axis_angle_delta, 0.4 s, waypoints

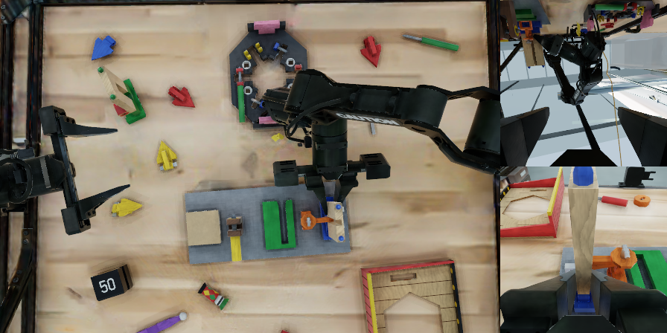R -27 -116 59, -87 -7 -49, -8 100 -1, 12. L 51 218 184, 22 -97 -8, 98 21 7, 80. Camera 3 -4 870, 5 3 -100, 0 -100 -3

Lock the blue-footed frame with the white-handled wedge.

right position: 0.0 0.0 0.0; gripper: 2.9
